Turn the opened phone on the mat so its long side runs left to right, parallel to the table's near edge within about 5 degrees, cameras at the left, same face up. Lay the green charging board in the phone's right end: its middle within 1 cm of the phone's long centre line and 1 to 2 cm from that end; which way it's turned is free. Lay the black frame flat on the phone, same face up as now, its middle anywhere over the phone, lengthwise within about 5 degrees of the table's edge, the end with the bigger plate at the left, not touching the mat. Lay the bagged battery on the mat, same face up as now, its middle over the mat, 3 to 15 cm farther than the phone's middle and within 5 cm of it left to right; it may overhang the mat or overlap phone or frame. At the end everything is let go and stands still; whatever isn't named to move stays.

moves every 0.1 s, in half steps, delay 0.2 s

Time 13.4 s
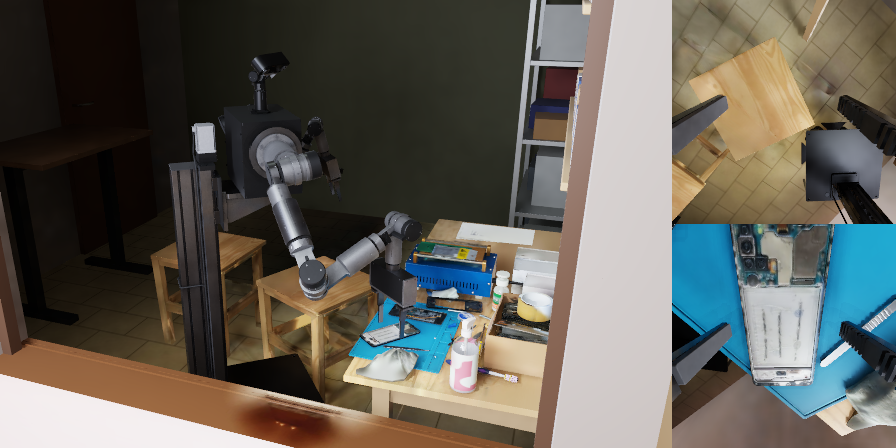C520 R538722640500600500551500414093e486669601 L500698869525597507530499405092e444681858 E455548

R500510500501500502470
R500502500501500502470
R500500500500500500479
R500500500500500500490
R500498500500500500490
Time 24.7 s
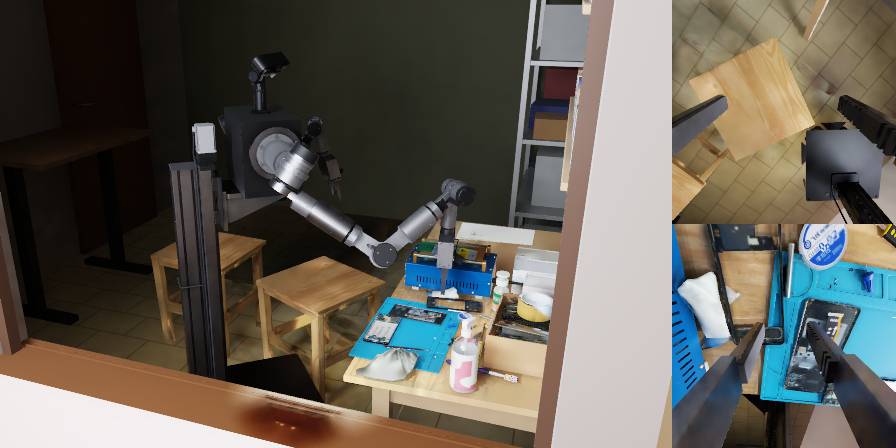C520 R579710678499600500480500402036e530668646 L499698869525597507530499405092e444680858 E455548

hold
hold
hold
R499512498500498500495
R498524496500498500495
R496538495500498500486
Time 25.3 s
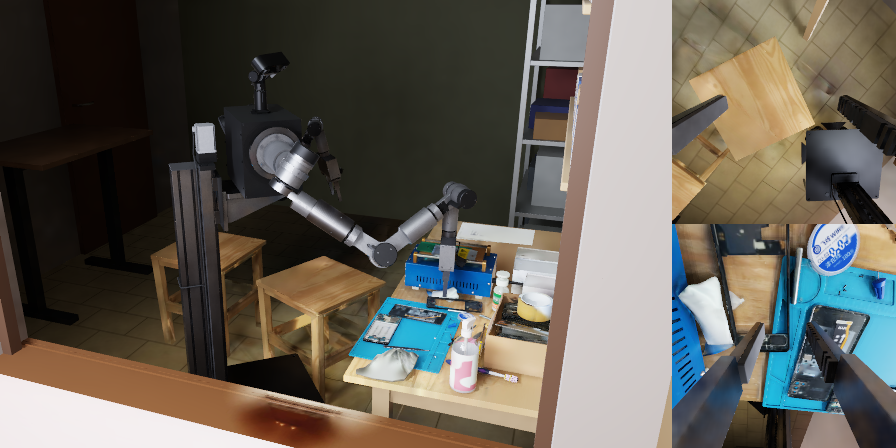C520 R580713679499600500481500402035e529668647 L499698869525597507530499405092e444680858 E455548

R495548494500498500488
R496540495500500500494
R497528499
R500518500
R500514500
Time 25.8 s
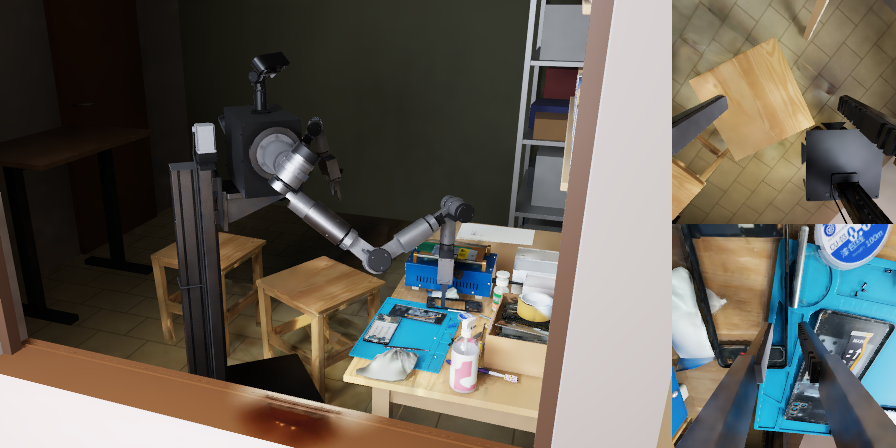C520 R579722678500600500482500402022e525672646 L499698869525597507530499405092e444680858 E455548

R500508500500500500479
R500502500500500500479
R500500500500500500489
hold
hold
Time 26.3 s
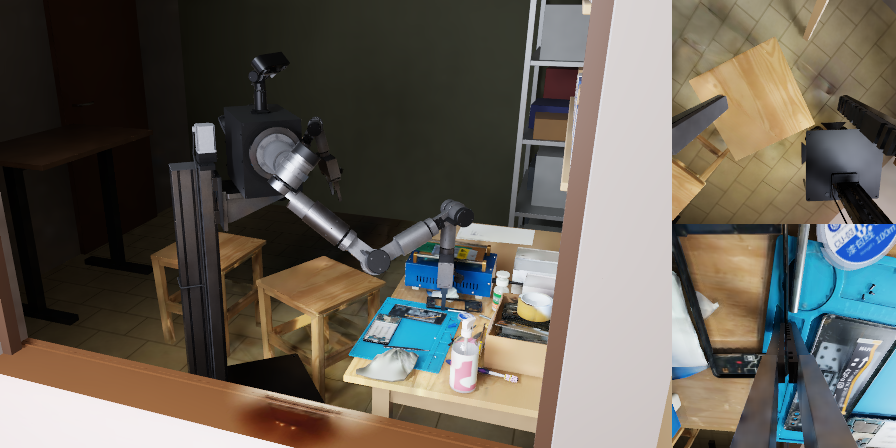C520 R579725678500600500482500402003e524672645 L499698869525597507530499405092e444680858 E455548

hold
R500484500
R500470500
R496454495500494500499
R491446491500490500499
R478462477500476500499
R466482465500464500499
